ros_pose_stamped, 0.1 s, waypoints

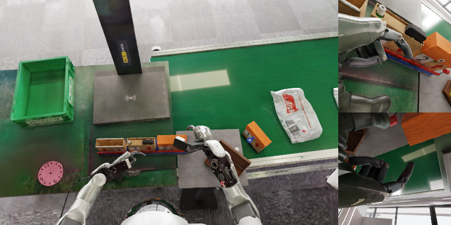R 467 -136 182, 9 37 -93, 98 15 15, 64, tips 23 103 124, 22 178 123, 2 108 56, -15 114 66, -36 110 60. L 358 107 130, -28 -89 -37, -94 33 -9, 68, tips 22 -102 130, 23 -182 126, 2 -109 60, -15 -115 69, -37 -114 64. Camera 73 -34 1300, 43 -1 -90, -3 -100 -1
right_pose: {position: {x: 0.4671, y: -0.1361, z: 0.1825}, orientation: {x: -0.629, y: -0.753, z: -0.174, w: 0.085}}
right_gripper: {position: 0.0637}
right_thumb: {thumb_x: 0.0225, thumb_y: 0.1035, thumb_z: 0.1236}
right_index: {index_x: 0.0222, index_y: 0.1777, index_z: 0.1231}
right_middle: {middle_x: 0.0018, middle_y: 0.1076, middle_z: 0.0562}
right_ring: {ring_x: -0.0149, ring_y: 0.1143, ring_z: 0.0657}
right_little: {little_x: -0.0360, little_y: 0.1099, little_z: 0.0604}
left_pose: {position: {x: 0.3583, y: 0.1066, z: 0.1302}, orientation: {x: 0.458, y: -0.689, z: 0.355, w: 0.436}}
left_gripper: {position: 0.0682}
left_thumb: {thumb_x: 0.0219, thumb_y: -0.1019, thumb_z: 0.1295}
left_index: {index_x: 0.0226, index_y: -0.1823, index_z: 0.1260}
left_middle: {middle_x: 0.0017, middle_y: -0.1091, middle_z: 0.0602}
left_ring: {ring_x: -0.0148, ring_y: -0.1149, ring_z: 0.0687}
left_little: {little_x: -0.0369, little_y: -0.1143, little_z: 0.0644}

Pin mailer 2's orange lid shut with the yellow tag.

right_pose: {position: {x: 0.4301, y: -0.2063, z: 0.1093}, orientation: {x: -0.502, y: -0.848, z: -0.001, w: -0.168}}
right_gripper: {position: 0.0685}
right_thumb: {thumb_x: 0.0225, thumb_y: 0.1036, thumb_z: 0.1235}
right_index: {index_x: 0.0222, index_y: 0.1770, index_z: 0.1232}
left_pose: {position: {x: 0.3583, y: 0.1072, z: 0.1297}, orientation: {x: 0.457, y: -0.690, z: 0.356, w: 0.434}}
left_gripper: {position: 0.0720}
left_thumb: {thumb_x: 0.0218, thumb_y: -0.1031, thumb_z: 0.1289}
left_index: {index_x: 0.0226, index_y: -0.1815, index_z: 0.1262}
left_middle: {middle_x: 0.0017, middle_y: -0.1091, middle_z: 0.0601}
